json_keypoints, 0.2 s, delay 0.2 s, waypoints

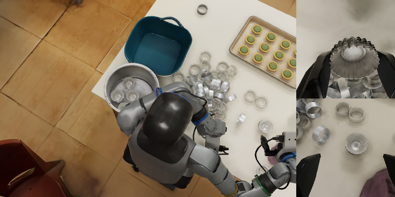R 220 -343 119, 67 41 -62, 47 -88 -7, 82. L 142 -126 54, 10 6 -99, -39 92 1, 52. Camera -187 -41 1183, 29 15 -94, 47 -88 0
{"right": {"points": [139.2, -392.0, 192.8, 195.7, -298.2, 122.0, 243.8, -387.6, 115.0]}, "left": {"points": [129.2, -132.4, 173.4, 127.6, -92.6, 54.7, 155.7, -158.5, 53.8]}}

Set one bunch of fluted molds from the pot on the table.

{"left": {"points": [127.4, -134.3, 163.0, 133.0, -112.0, 44.1, 147.9, -140.2, 43.8]}}
